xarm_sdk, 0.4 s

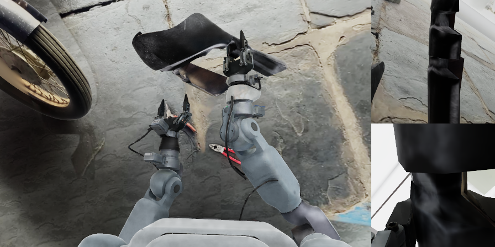R 603 -68 494, 100 4 3, 0 71 -70, 40. L 460 132 355, 100 -5 -7, 0 -84 55, 101. Camera 159 -5 1310, 21 10 -97, 2 -100 -10
right.set_servo_cartesian([603.4, -68.2, 493.8, -87.2, 45.2, -85.7])
right.set_gripper_position(338)
left.set_servo_cartesian([460.5, 132.2, 355.3, 97.1, -56.3, 81.2])
left.set_gripper_position(850)

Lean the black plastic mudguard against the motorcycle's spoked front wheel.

right.set_servo_cartesian([604.8, -66.4, 504.0, -85.6, 46.1, -85.1])
right.set_gripper_position(0)
left.set_servo_cartesian([464.3, 125.5, 357.7, 96.0, -55.4, 82.2])
